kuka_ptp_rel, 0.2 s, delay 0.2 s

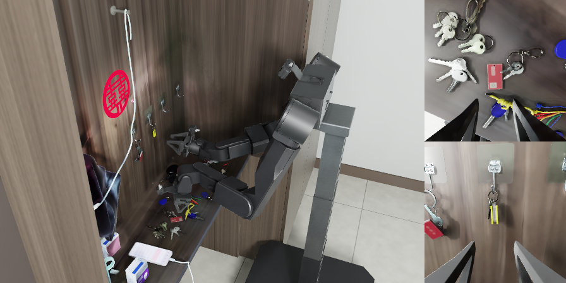R joints -25 -3 46 -64 -20 -35 -17, 571 18 247, 98 11 18, 12 -99 0, 47. L joints 20 -10 -23 75 17 51 -80, 442 222 71, 15 8 -99, 53 -85 1, 42. Camera -212 1463 1355, 31 -76 -56, -93 -38 0

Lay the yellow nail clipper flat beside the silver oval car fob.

R: PTP_REL {A1 -2.41, A2 -0.75, A3 -0.35, A4 3.28, A5 -1.40, A6 0.99, A7 -0.74}
R: GRIP(47.8)
L: GRIP(41.2)
